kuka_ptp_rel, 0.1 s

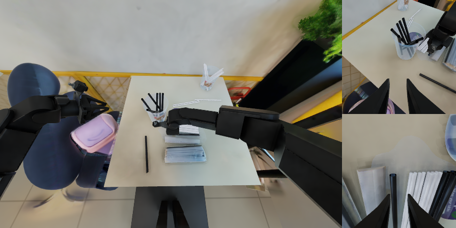R joints -44 12 88 -72 -39 21 65, 456 4 38, 1 4 -100, 100 -2 1, 25. L joints -4 -47 4 101 55 -47 -48, 470 292 270, 48 -62 -62, -79 -61 -1, 25. Torso joints 0. Base. Camera 219 25 654, 50 -2 -87, 0 -100 3

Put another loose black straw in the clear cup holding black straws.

R: PTP_REL {A1 0.33, A2 0.00, A3 0.04, A4 0.00, A5 0.00, A6 0.01, A7 0.00}
R: GRIP(25.6)
L: GRIP(25.8)
